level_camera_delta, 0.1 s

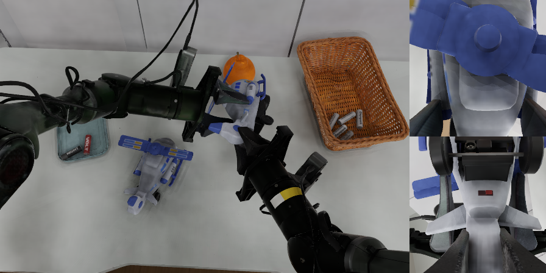R 66 546 301, -40 18 90, -33 89 -32, 16. L 58 566 366, 93 36 7, 32 -89 34, 55. Camera 761, 0 88 48, 100 0 0

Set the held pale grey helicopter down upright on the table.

R500500500500500500484 L500502501501500501459
